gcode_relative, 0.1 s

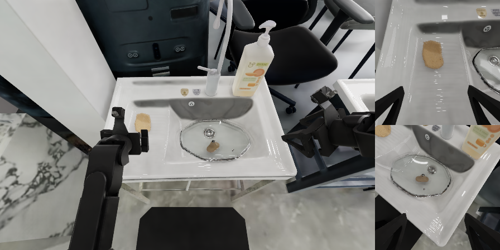R 433 -260 179, 49 37 -79, 61 -79 1, 79. L 473 212 76, 72 0 -69, 0 -100 0, 88. Base. Camera 217 26 568, 51 0 -86, 0 -100 0

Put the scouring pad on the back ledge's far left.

T1 G91 G1 X0.0 Y0.0 Z0.0 A0.0 B0.0 C0.0 S79.2
T2 G91 G1 X0.0 Y0.0 Z0.0 A0.0 B0.0 C0.0 S88.1
M100 (base) 4.9 -0.5 0.1
